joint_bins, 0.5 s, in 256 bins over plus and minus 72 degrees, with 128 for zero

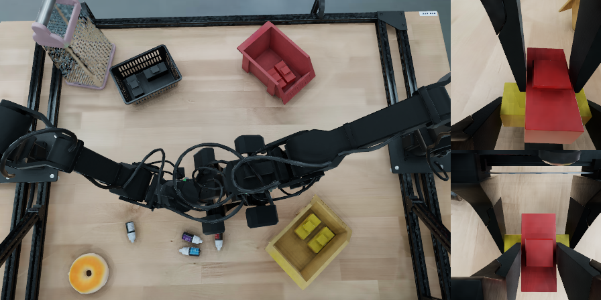R joints 16 109 71 -28 3 6, -94 -36 64, -5 41 -91, 99 12 0, 26. L joints -18 121 50 41 -22 -12, -94 -26 31, 10 -87 -48, -99 -12 0, 58. Camera -201 -2 802, 25 0 -97, -3 -100 -1

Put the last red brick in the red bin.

128 123 132 120 128 128 43 128 128 128 127 128 128 147
